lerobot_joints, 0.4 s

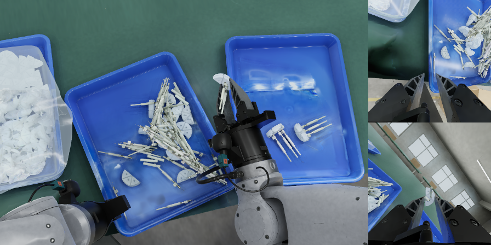R joints -45 -59 -26 -81 24 0 -79, 459 -79 138, 98 20 9, 6 -64 76, 19. L joints 54 -25 1 -123 -124 -9 47, 249 144 44, 27 -19 -94, 36 -89 29, 25. Camera 105 15 887, 36 -2 -93, -5 -100 0
{"right_j1.pos": -45.3, "right_j2.pos": -58.6, "right_j3.pos": -26.0, "right_j4.pos": -80.5, "right_j5.pos": 24.3, "right_j6.pos": -0.4, "right_j7.pos": -79.1, "right_grip.pos": 23, "left_j1.pos": 54.1, "left_j2.pos": -24.5, "left_j3.pos": 0.8, "left_j4.pos": -122.5, "left_j5.pos": -123.6, "left_j6.pos": -8.7, "left_j7.pos": 47.1, "left_grip.pos": 30}

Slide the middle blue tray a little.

{"right_j1.pos": -45.3, "right_j2.pos": -58.6, "right_j3.pos": -26.0, "right_j4.pos": -80.5, "right_j5.pos": 24.3, "right_j6.pos": -0.4, "right_j7.pos": -79.1, "right_grip.pos": 0, "left_j1.pos": 54.5, "left_j2.pos": -26.0, "left_j3.pos": 1.1, "left_j4.pos": -120.5, "left_j5.pos": -123.3, "left_j6.pos": -8.7, "left_j7.pos": 46.2, "left_grip.pos": 31}
